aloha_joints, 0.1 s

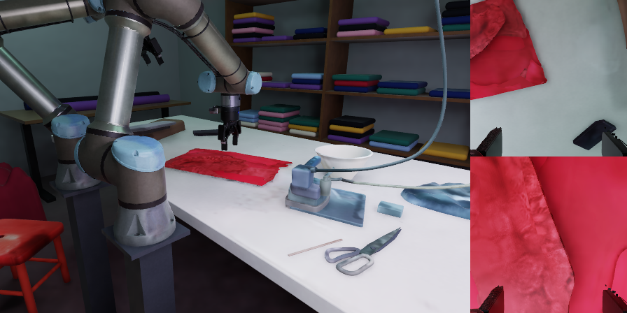R joints 100 -73 107 -125 -90 83, 515 -6 84, 0 0 -100, 95 30 0, 88. L joints 73 -126 113 -104 -81 -16, 378 300 414, 47 3 -88, -4 100 1, 88. Camera -328 -879 411, 68 68 -29, 71 -71 0
[1.282, -2.192, 1.968, -1.821, -1.417, -0.273, 1.00, 1.750, -1.267, 1.870, -2.174, -1.578, 1.452, 1.00]

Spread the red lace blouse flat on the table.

[1.282, -2.192, 1.968, -1.821, -1.417, -0.273, 1.00, 1.759, -1.259, 1.872, -2.187, -1.582, 1.468, 1.00]
